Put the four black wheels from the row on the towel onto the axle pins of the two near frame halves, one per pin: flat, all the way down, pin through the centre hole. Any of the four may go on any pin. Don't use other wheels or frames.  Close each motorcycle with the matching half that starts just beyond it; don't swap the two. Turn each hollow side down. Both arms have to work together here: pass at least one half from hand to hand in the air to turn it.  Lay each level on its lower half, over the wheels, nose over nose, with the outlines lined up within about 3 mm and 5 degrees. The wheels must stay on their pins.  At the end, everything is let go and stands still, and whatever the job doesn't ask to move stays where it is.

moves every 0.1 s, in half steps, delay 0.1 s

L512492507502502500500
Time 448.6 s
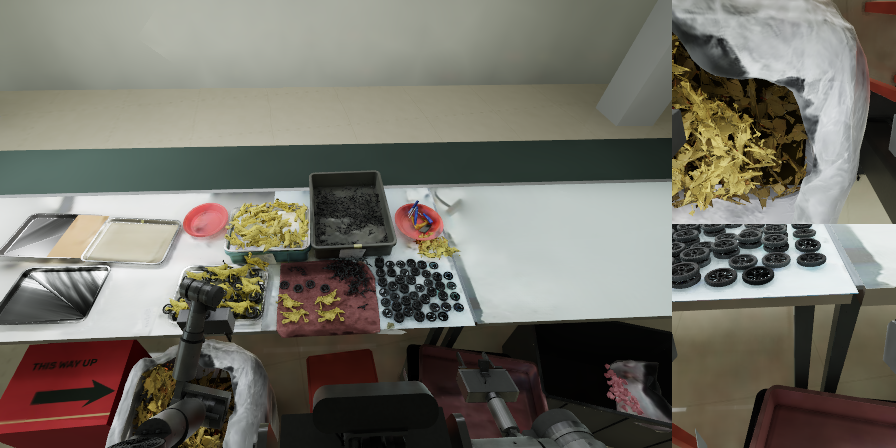C546 R617787375495537593600503504080e634761225 L406784382502600500600498506080e403761325

R502494504 L521486511504502500500
R502494502 L548470527510504499500
R500496502 L570456540516506499500
R500496502 L583452549518508499500
R500496502 L589454552518508499500e528478532
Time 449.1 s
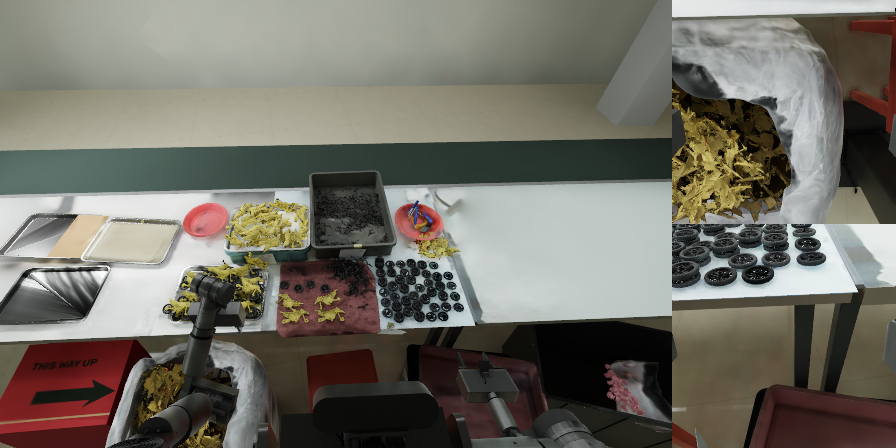C546 R617787375495537593600503504080e634761225 L417777388502600508600498502080e409759329

L593462554518508497500e524478530
L591468554520510499500
L593476554520508499500
L597482554520508499500
L599488556520510499500
